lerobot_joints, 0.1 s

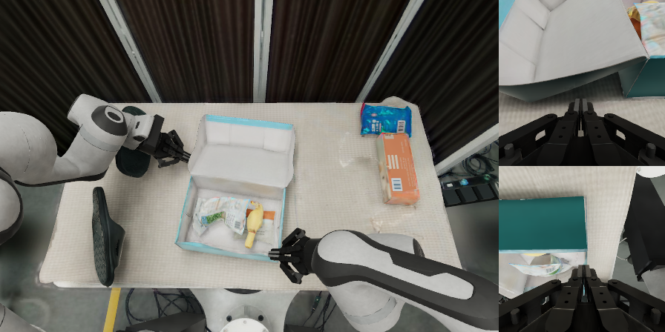R joints 77 -36 -68 -175 47 166 12, 282 -58 132, 3 70 -71, -100 4 0, 1. L joints 40 39 -28 -114 -34 127 90, 553 234 54, -5 -73 -68, -100 6 0, 1. Camera 189 -9 903, 39 5 -92, 11 -99 -1
{"right_j1.pos": 77.0, "right_j2.pos": -36.3, "right_j3.pos": -67.8, "right_j4.pos": -174.5, "right_j5.pos": 47.3, "right_j6.pos": 166.0, "right_j7.pos": 12.1, "right_grip.pos": 1, "left_j1.pos": 39.6, "left_j2.pos": 39.1, "left_j3.pos": -27.9, "left_j4.pos": -113.9, "left_j5.pos": -34.2, "left_j6.pos": 127.0, "left_j7.pos": 89.6, "left_grip.pos": 1}

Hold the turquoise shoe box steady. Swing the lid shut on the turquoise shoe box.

{"right_j1.pos": 78.6, "right_j2.pos": -36.6, "right_j3.pos": -69.4, "right_j4.pos": -174.5, "right_j5.pos": 47.7, "right_j6.pos": 167.2, "right_j7.pos": 11.3, "right_grip.pos": 0, "left_j1.pos": 38.9, "left_j2.pos": 39.8, "left_j3.pos": -28.1, "left_j4.pos": -113.9, "left_j5.pos": -34.7, "left_j6.pos": 128.1, "left_j7.pos": 89.6, "left_grip.pos": 0}
